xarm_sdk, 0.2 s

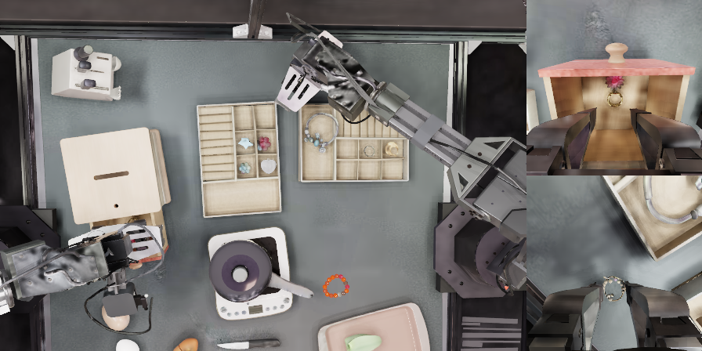R 341 -88 12, 0 -1 -100, -82 57 -1, 21. L 51 229 73, -1 1 -100, -14 99 1, 36. Camera 211 39 868, -7 -7 -99, -1 -100 7
right.set_servo_cartesian([341.5, -88.4, 12.2, -179.7, -0.3, -124.5])
right.set_gripper_position(329)
left.set_servo_cartesian([50.9, 228.7, 73.0, 179.3, -0.5, -172.1])
left.set_gripper_position(554)

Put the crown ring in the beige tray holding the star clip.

right.set_gripper_position(265)
left.set_servo_cartesian([50.9, 228.6, 60.4, 179.2, -0.6, -172.2])
left.set_gripper_position(535)
